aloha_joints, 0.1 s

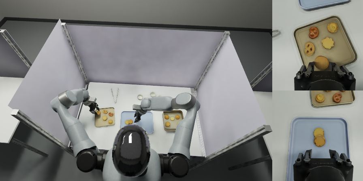R joints -147 -76 74 89 73 -24 -23, 438 20 64, -2 32 -95, 100 5 0, 51. L joints 140 53 -39 -69 -56 -21 42, 491 366 51, -5 -27 -96, -98 18 0, 42. Camera -142 -19 1387, 56 3 -83, 6 -100 1
[2.442, 0.916, -0.680, -1.204, -0.984, -0.374, 0.742, 0.42, -2.572, -1.329, 1.292, 1.551, 1.273, -0.416, -0.400, 0.50]

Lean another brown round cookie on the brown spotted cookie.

[2.408, 0.936, -0.675, -1.267, -0.979, -0.322, 0.718, 0.38, -2.534, -1.285, 1.251, 1.575, 1.237, -0.407, -0.426, 0.52]
